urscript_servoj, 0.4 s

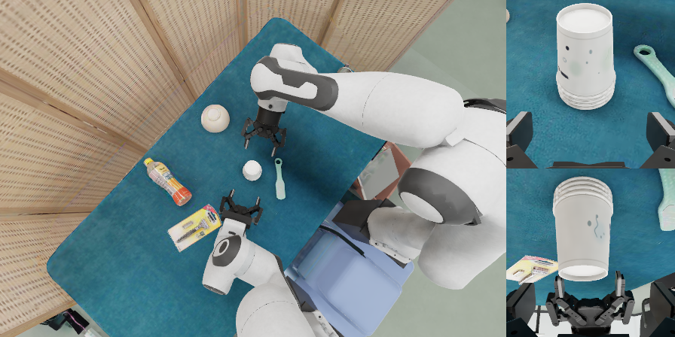R joints 4 31 -10 -105 48 98 -7, 542 -128 141, -33 71 -63, -91 -41 2, 85. L joints -30 18 15 -141 -114 133 109, 479 19 75, 34 -74 -58, -91 -41 0, 85. Camera 440 24 938, 10 -11 -99, -75 -66 0
servoj([0.0753, 0.5341, -0.1695, -1.8282, 0.8296, 1.7043, -0.1248]) # right
rq_move(0) # right
servoj([-0.5178, 0.3150, 0.2587, -2.4684, -1.9892, 2.3137, 1.8993]) # left
rq_move(0) # left

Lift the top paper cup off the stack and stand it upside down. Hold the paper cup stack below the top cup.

servoj([0.0570, 0.6051, -0.1356, -1.7736, 0.8674, 1.6710, -0.1559]) # right
servoj([-0.5153, 0.4280, 0.2323, -2.3896, -2.0967, 2.2584, 1.9557]) # left
